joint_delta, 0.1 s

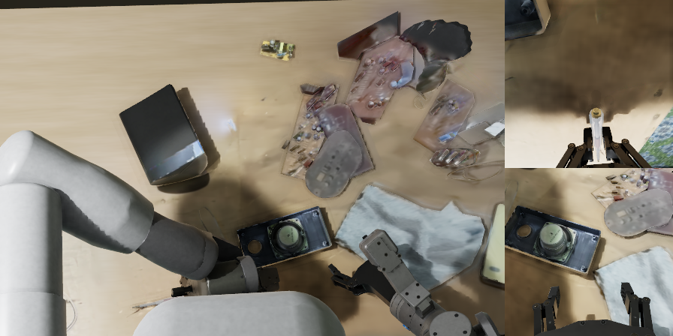R joints -56 29 0 -125 3 19 19, 216 -172 81, 57 43 -70, 61 -80 0, 72. L joints -76 7 134 -106 -127 54 51, 158 122 20, -6 32 -95, -99 -16 1, 12. Camera 112 3 1172, 24 -1 -97, -3 -100 0

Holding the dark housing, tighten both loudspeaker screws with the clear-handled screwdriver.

R500500500500500500500501 L505493501510496502501488
